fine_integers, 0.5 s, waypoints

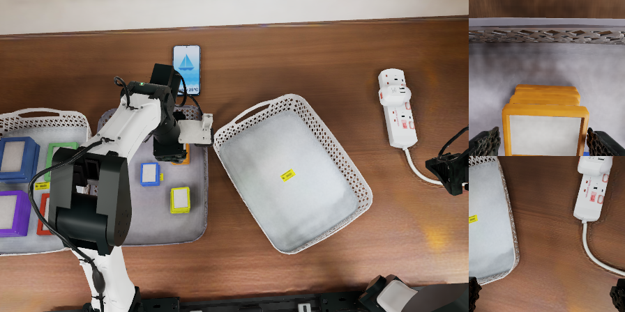R 241 -373 261, 53 23 -82, 24 -96 -11, 88. L 372 151 50, 1 -12 -99, -100 0 -1, 57. Camera 16 28 905, 36 -1 -93, -4 -100 -1
24094,-37276,26145,-28202,-3023,-8524,8760,37245,15093,5034,21698,-21661,1388,5704

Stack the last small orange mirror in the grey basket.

24120,-37259,26153,-28211,-3045,-8540,8760,37439,15081,4302,21662,-21606,1127,2202
